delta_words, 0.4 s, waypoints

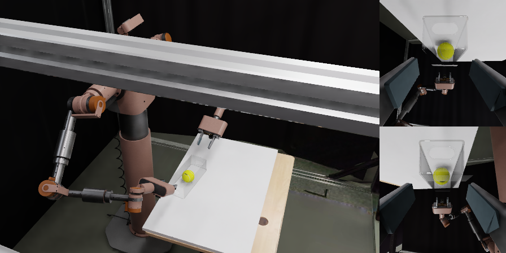R -100 1204 1269, 41 57 71, -87 0 49, 63. L 79 1205 1586, -42 57 -71, 86 0 -51, 61. Camera 1328, 0 56 83, 100 0 0

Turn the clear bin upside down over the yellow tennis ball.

done
